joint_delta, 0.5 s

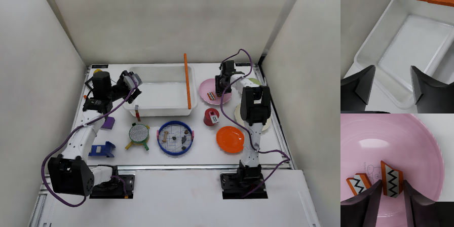R joints 4 130 98 -29 1 2, 521 -273 24, 50 1 -87, 2 -100 0, 33. L joints -6 69 59 -13 36 40, 362 183 276, 68 -67 -31, -73 -55 -41, 57. Camera -201 36 959, 52 0 -85, -1 -100 0

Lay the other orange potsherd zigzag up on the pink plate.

R500499505501499499467 L500500500500500500501
